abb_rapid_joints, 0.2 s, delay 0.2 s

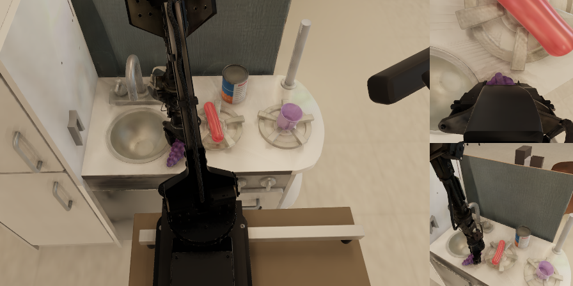R joints 11 39 41 8 11 40, 235 44 21, -1 -1 -100, -61 -80 1, 39. Camera -200 1 718, 54 -4 -84, -3 -100 3
MoveAbsJ [10.8,38.6,41.4,8.1,10.6,40.4], vmax, fine, tool0;
g_MoveTo 38.8;

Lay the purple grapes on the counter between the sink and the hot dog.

MoveAbsJ [10.7,39.2,41.3,10.7,9.6,38.1], vmax, fine, tool0;
g_MoveTo 0.0;
